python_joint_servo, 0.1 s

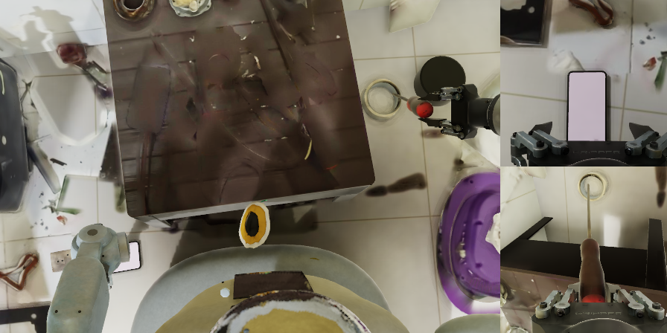R joints -68 50 37 95 159 -11 74, 396 -309 446, 28 48 -83, -95 0 -31, 33. L joints 69 -72 -14 -55 -113 -15 -42, 171 356 78, -1 17 -98, 99 12 1, 100. Camera 121 20 1674, 15 -1 -99, -6 -100 0
right.servo_j([-1.183, 0.872, 0.642, 1.657, 2.769, -0.192, 1.297])
right.gripper.move(0.033)
left.servo_j([1.199, -1.252, -0.239, -0.969, -1.981, -0.259, -0.725])
left.gripper.move(0.100)

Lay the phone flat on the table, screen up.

right.servo_j([-1.183, 0.875, 0.644, 1.657, 2.767, -0.193, 1.300])
right.gripper.move(0.000)
left.servo_j([1.145, -1.281, -0.228, -0.846, -1.975, -0.240, -0.675])
